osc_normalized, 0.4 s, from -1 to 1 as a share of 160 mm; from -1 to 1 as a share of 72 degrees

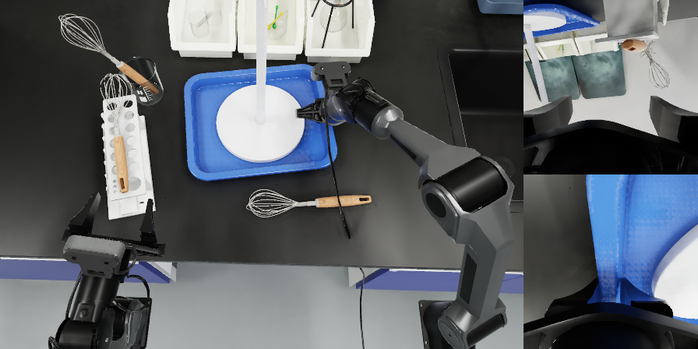R 461 -92 23, 44 8 -89, -11 99 3, 20. L 183 297 160, 99 -10 -4, 10 99 12, 86. Camera -39 55 807, 40 0 -92, 1 -100 1

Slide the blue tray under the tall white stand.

[-0.001, 0.006, 0.000, 0.003, 0.004, -0.004, 0.79, 0.000, 0.000, 0.000, 0.000, 0.000, 0.000, -1.00]
